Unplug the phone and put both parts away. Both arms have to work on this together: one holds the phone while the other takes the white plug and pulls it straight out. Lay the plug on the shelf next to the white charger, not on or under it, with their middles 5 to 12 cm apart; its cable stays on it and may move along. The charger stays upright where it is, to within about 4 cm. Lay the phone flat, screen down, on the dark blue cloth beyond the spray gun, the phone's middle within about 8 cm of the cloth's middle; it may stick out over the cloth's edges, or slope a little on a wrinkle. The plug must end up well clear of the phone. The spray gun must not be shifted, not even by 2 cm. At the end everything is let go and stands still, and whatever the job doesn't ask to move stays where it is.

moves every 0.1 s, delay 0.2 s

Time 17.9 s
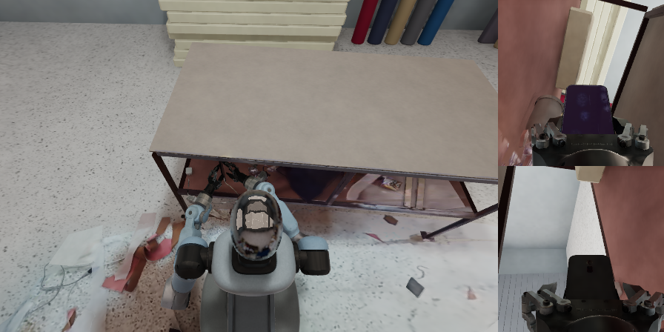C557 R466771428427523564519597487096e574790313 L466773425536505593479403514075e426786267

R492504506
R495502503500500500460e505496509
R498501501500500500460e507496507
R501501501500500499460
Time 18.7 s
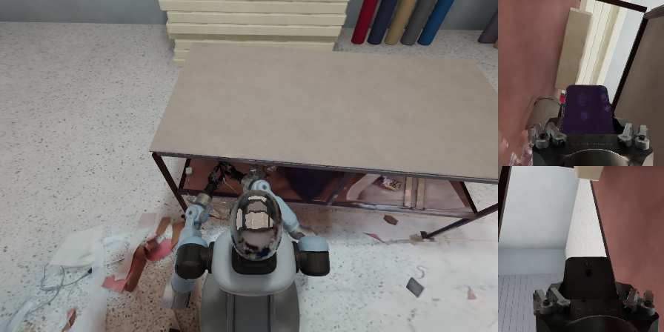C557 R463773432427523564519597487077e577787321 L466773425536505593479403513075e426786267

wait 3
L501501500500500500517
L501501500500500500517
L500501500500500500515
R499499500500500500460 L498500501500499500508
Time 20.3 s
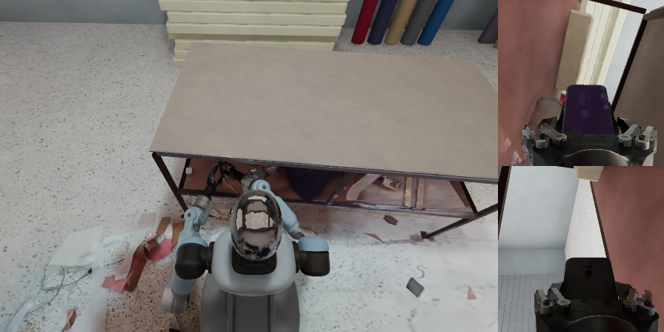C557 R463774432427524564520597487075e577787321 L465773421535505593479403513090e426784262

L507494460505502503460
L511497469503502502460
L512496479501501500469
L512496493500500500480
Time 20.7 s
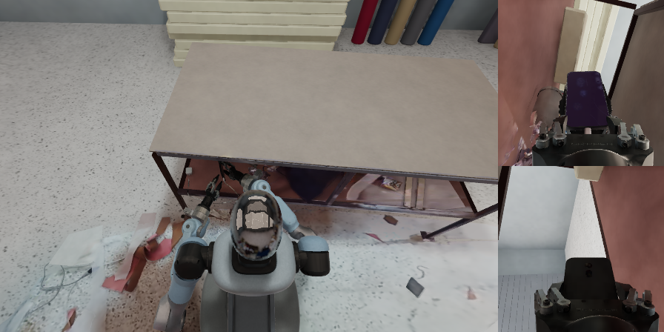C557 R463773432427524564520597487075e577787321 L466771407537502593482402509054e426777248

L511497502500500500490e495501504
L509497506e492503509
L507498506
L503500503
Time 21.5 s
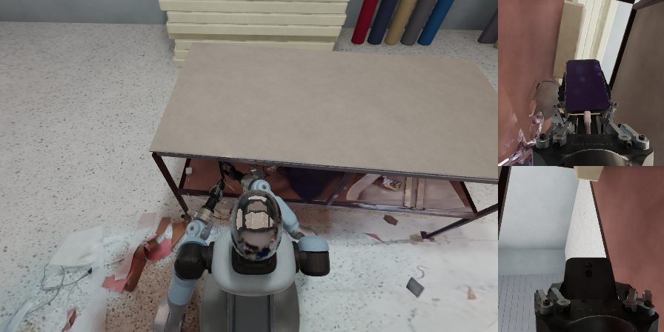C557 R463773432427524564520597487075e577787321 L471769405537501593482402508029e425776246

L500501500499500500472
L500499500500500500483
L501500500500500500492
L501500500500500500492
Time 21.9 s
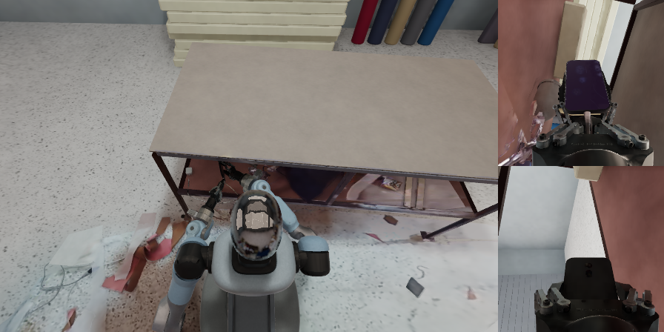C557 R463774432427524564520597486075e577787321 L471769405537502593482402509009e425776246

L501500500500500500492
L501500498
L502500496
L503499493
L504499490
R502500502 L504500492
R502500502 L504500493e495494495
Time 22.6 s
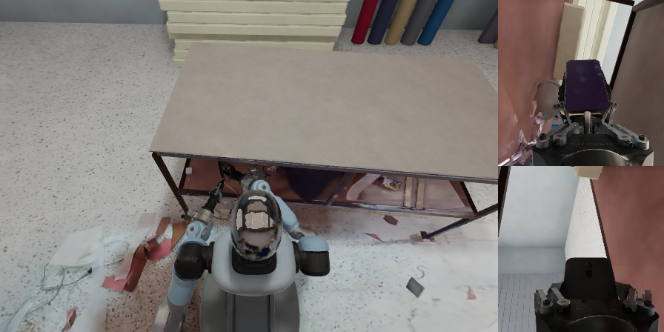C557 R462773431426524563520597487075e577787321 L470769404536502593482402509009e425775245

L501500494e494494496
L502498494
L501498494
L501498494
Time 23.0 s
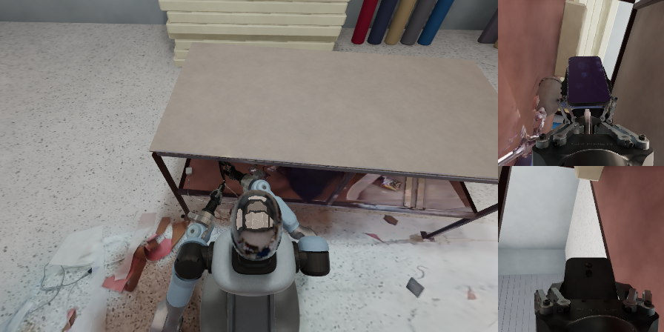C557 R462773432427524564520597487075e577787321 L472769401537502593482402509009e424773243

L500498495
L500498498
hold
hold
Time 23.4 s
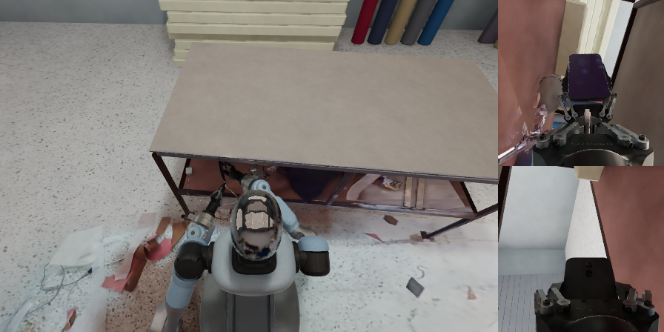C557 R462773432427524564520597487075e577787321 L473769399537502593482402509009e424771241

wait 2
R509499502503501498490 L497499500500499503493
R518497503505503495490 L495500500500499506493
R533495505508505491490 L492500501500498510493
R542492506511507488490e532490499 L489500501500497513493
R553491508514509485490e537489495 L486500503500497516493
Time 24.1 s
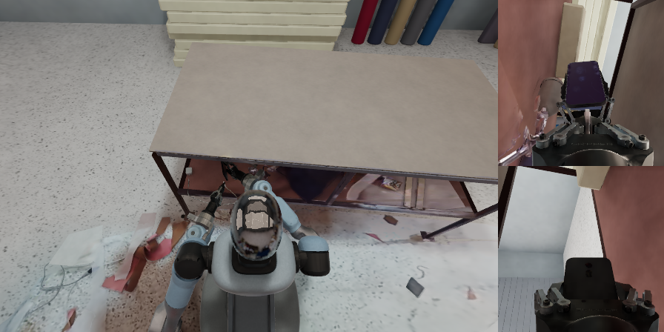C557 R468773433430524568525596491075e581786320 L471769399535504593488401509009e423771241

R556488507515509483490 L484502505500497519493
R559488507515509482490 L483506515499499519493
R560488508516510482490 L483510523497500519493
R561493508513510483490e526491481 L480513528497501520493
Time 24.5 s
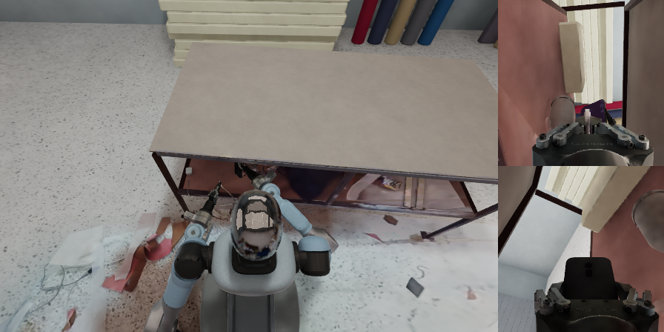C557 R490769437446524581547588505075e594782317 L465771401530513595512401509009e419770243

R561498507509510483490e523492480 L481513529497501519493
R564502507506511484490 L480515529496501519493
R564503507504511485490 L481514529496502519493
R563508507500511485490 L481514530496502519493e484505539
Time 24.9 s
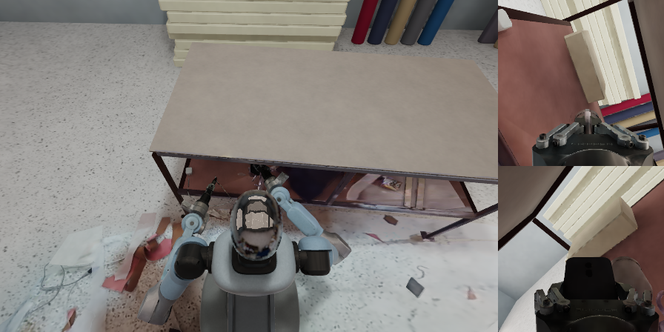C557 R516766440465521591569572510075e606778311 L458776412525525593539409514009e410774257

R563510506498511486490e515491487 L481515530496501519493e487505539
R563511506497511487490e511494486 L481515529497501519493
R564514506496512487490 L481516529496502520493
R566515507495512487490 L480517529495502520493
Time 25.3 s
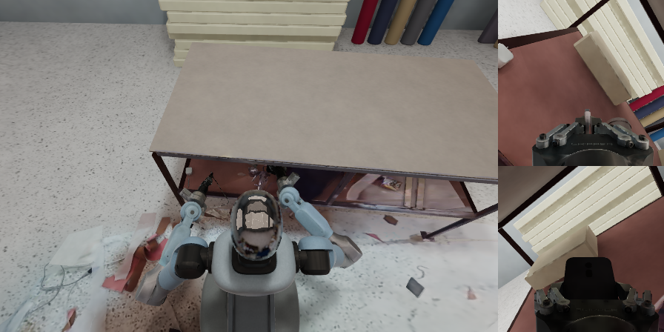C557 R542769443485526595583556498075e614772307 L450782423519536591563425517009e403775273

R566516506495512487490 L480515530496501519493
R565518506494512487490e506496495 L480515530496501519493
R563521505493512487490e502499496 L480516529496502519493
R562527504491512489490 L479515530496501519493
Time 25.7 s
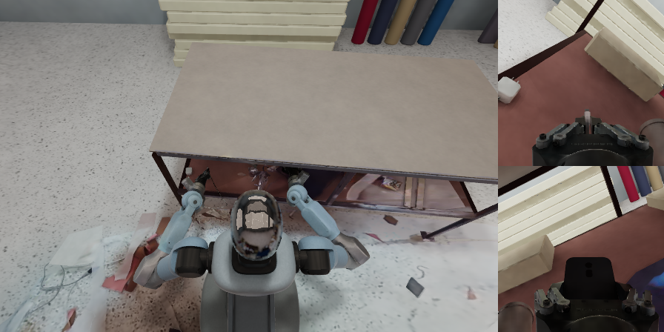C557 R569775445507534594590539479075e619769304 L443789435509546589583447519009e398774289

R561531502490511490490 L479517529496501520493
R559535502489511491490 L482521531495502519493
R556540500487511492490e494504505 L482526532494502519493
R547540499487509494490e491507506 L485527530494502516493
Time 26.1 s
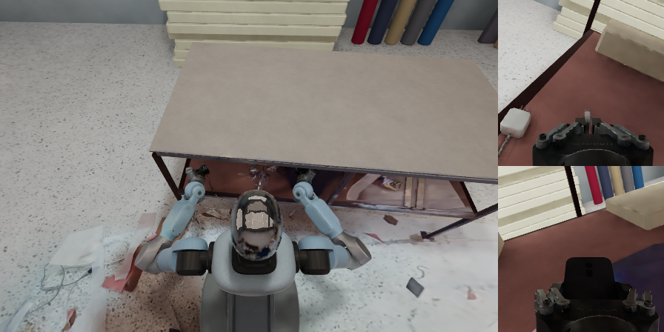C557 R593787446527543586590521461075e620768304 L436795447498551586595473519009e396772303

R540538498488508495490 L489528526494502512493e498488533
R531530498490507496490 L492524520495502508493e496487527
R523525499492505498490 L493518516497501507493
R514516500495503499490 L495512510498501505493
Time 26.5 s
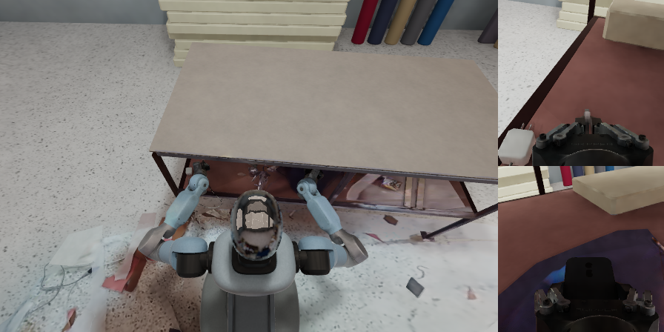C557 R610802445541554573585506448075e618769307 L431806458490556582599495516009e397770316

R511511499497502499490 L499509506498501502493e496491511
R505505499 L497504504e494491508
R503502500 L496501502
L497501500
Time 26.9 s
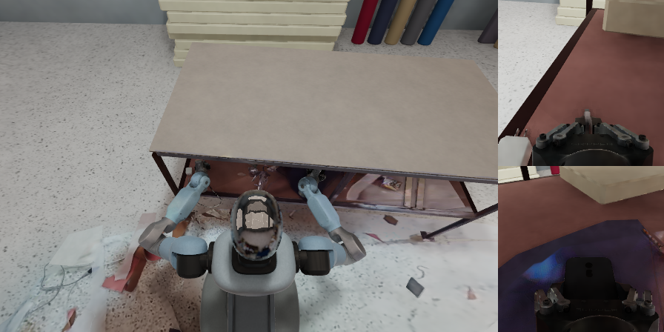C557 R615808445544558568583501445075e617770309 L431810461488558581599500514009e397767321

L497501500
L497501500
L497500500
L498500500
hold
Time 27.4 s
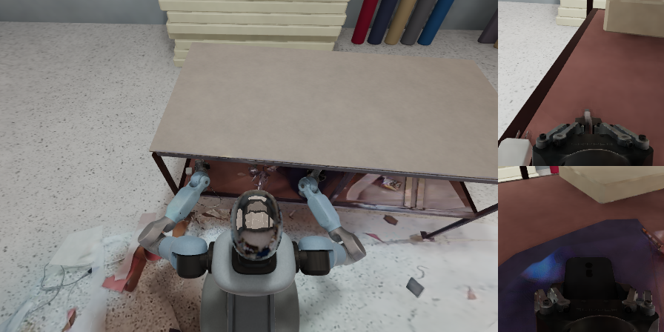C557 R616809445544559568583501445075e617770309 L430810462488558581599501515009e396766322

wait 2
R500503499 L500502500
R500505499 L500505500
R501507499 L500507500
R501506499 L501506499e495493503
R500506499 L502505499e494492504
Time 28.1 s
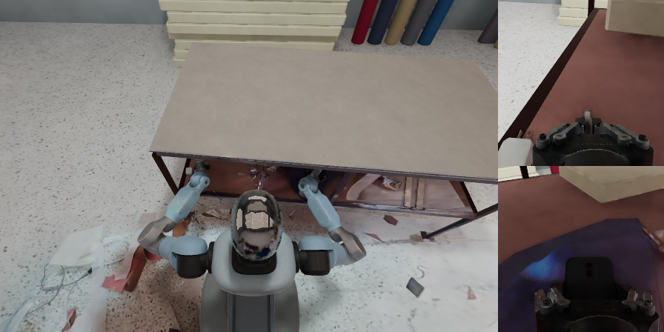C557 R616809445544558568583501445075e617770309 L429811462487557581599501515009e396766322

R499507499 L500504499
R499507499 L501504499
R499507499 L500503499
R499507499 L500502499
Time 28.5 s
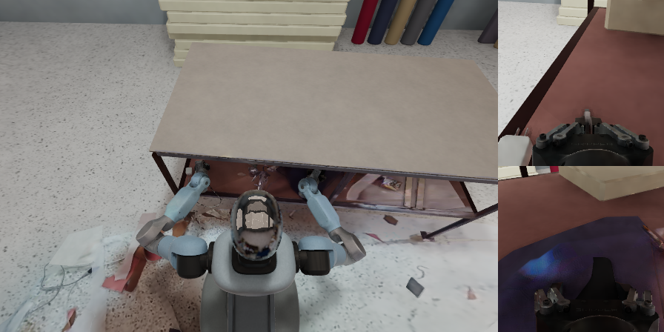C557 R616811445544558568583501445075e617770309 L430812462487557581599501515009e395764323

R499506499 L501502499e495493504
R500506499 L501502499e494492504
R500507499e501499501
R499507498
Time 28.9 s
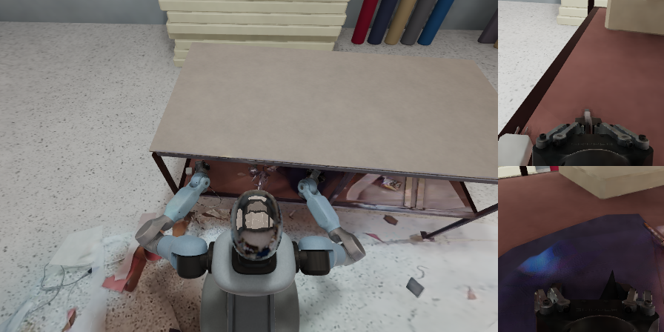C557 R616813445544558568583501445075e616770309 L430813462487557581599501515009e394763323

R500500500500500500490 L500500500
hold
hold
hold
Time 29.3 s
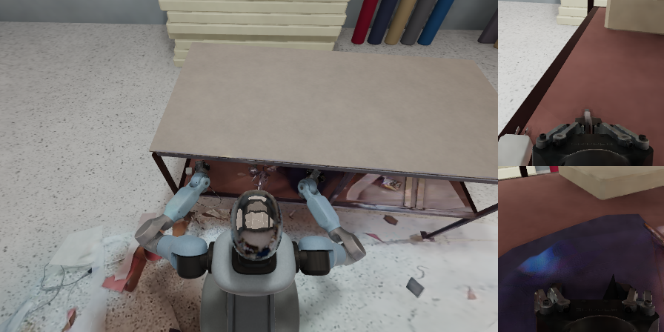C557 R616813445545558568583501445075e617770309 L430813462487558581599501515009e394762324

hold
R500501500500500500530 L500500500500500500532
R500501500500500500530 L500500500500500500532
R500501500500500500526 L500499500500500500525
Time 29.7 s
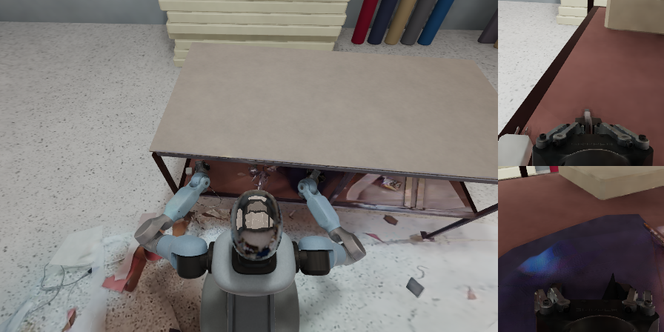C557 R616813445545558568583501445076e617770309 L430813462487558581599501515012e393762324

R500501500500500500509 L500499500500500500508
hold
hold
hold
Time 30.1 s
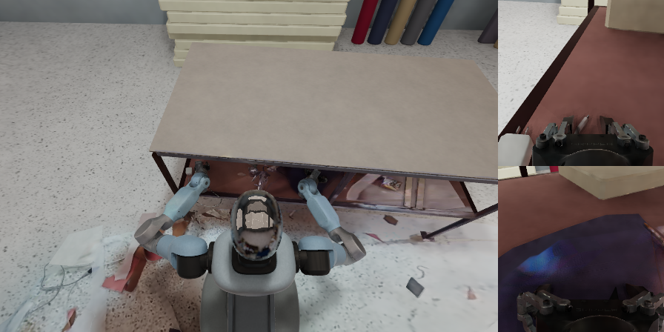C557 R616813445545558568583501445103e617770309 L430813462487558581599501515040e393762324

hold
R497493496 L501492497
R495486493 L501486493
R489477484 L503476482
R484472477 L505472473
R477471469 L509471464501501500540
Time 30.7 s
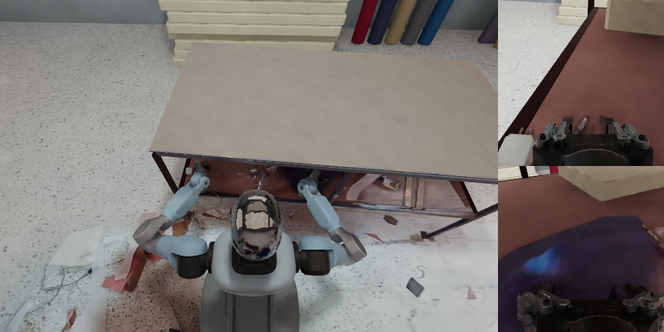C557 R615810443545558568583501444103e617770308 L430809459487558580599501515040e391761322

R474472465 L511473458501501500540
R474480467 L511480460501501500540
R477485472e495507484 L510484467501501499534e485485483
R485491480e494507488 L506491477500501499522e489488490
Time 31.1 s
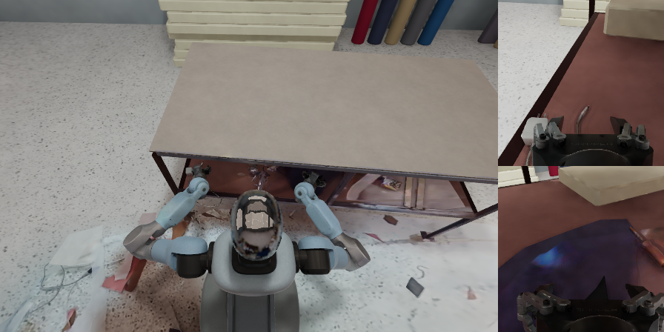C557 R607799431545558568583501444103e619769302 L432799444487558580599502515076e385757314

R490495488 L504495486500501500511
R496497494 L502499494
R498499498
hold
